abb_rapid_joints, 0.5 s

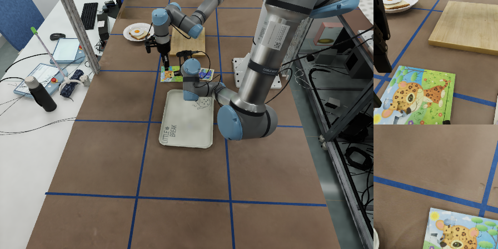R joints 34 -24 59 -86 113 51, 538 55 97, 0 0 -100, 25 -97 0, 53. L joints -30 -116 -80 -162 -108 -10, 435 85 71, 18 -67 -72, -97 -25 0, 0. Camera 375 1115 984, 3 -59 -81, -100 -3 -1
T_ROB_R: MoveAbsJ [33.5,-23.5,59.2,-86.0,112.6,51.0], vmax, fine, tool0;
T_ROB_R: g_MoveTo 52.5;
T_ROB_L: MoveAbsJ [-29.5,-116.3,-80.2,-161.9,-108.1,-10.4], vmax, fine, tool0;
T_ROB_L: g_MoveTo 0.0;

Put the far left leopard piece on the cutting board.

T_ROB_R: MoveAbsJ [32.2,-22.0,52.8,-80.8,111.8,52.0], vmax, fine, tool0;
T_ROB_R: g_MoveTo 53.3;
T_ROB_L: MoveAbsJ [-29.1,-116.8,-78.5,-163.2,-107.8,-10.1], vmax, fine, tool0;
